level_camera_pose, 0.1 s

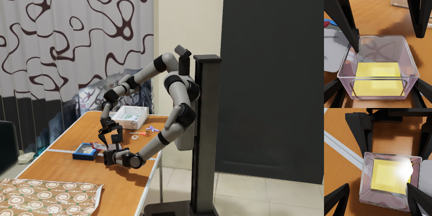R -238 768 1585, 37 84 -39, -88 19 -43, 74. L -234 807 1540, -30 31 90, 95 0 32, 79. Base. Camera 838, 0 34 94, 100 0 0
R440692646537584461412519457074 L441702635470531590595500532079 B500500500

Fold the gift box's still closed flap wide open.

R440690647540583462413522456073 L441702635470530590595500532073
